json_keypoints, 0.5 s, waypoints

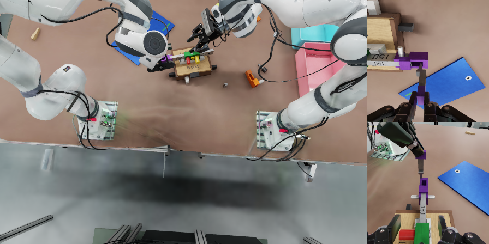R 344 5 202, -19 76 -62, 97 25 0, 57. L 290 164 233, 49 12 -86, -27 96 -3, 12. Camera -246 9 1035, 22 1 -98, 6 -100 0
{"right": {"points": [367.6, -86.3, 276.3, 307.1, -4.5, 201.9, 381.6, 14.4, 201.8]}, "left": {"points": [231.1, 149.7, 336.1, 285.9, 178.8, 232.2, 294.5, 148.4, 233.0]}}

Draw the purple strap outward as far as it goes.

{"right": {"points": [368.6, -85.5, 276.7, 308.6, -3.6, 202.2, 382.6, 15.1, 202.2]}, "left": {"points": [236.0, 143.1, 337.5, 295.7, 165.7, 235.4, 300.8, 146.4, 236.1]}}
